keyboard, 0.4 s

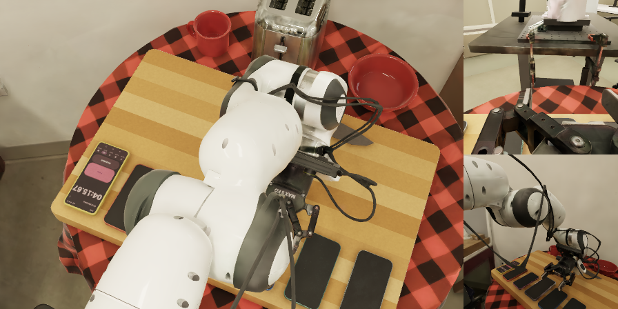R 59 995 358, -39 24 -89, -92 0 40, 88. Camera 1146, 0 88 48, 100 0 0

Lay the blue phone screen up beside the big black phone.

> a1 r46 w3 i5 l2
